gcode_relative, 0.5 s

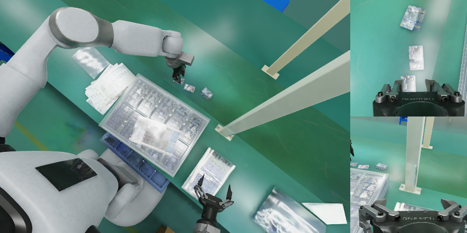R 304 -347 239, 79 20 -58, 28 -96 4, 102. L 606 62 64, 7 -19 -98, -96 -27 -1, 43. Camera 270 -165 1009, 16 13 -98, 63 -78 0

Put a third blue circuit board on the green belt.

T2 G91 G1 X-75.0 Y-60.1 Z42.6 A0.0 B-0.2 C-7.9 S43.1
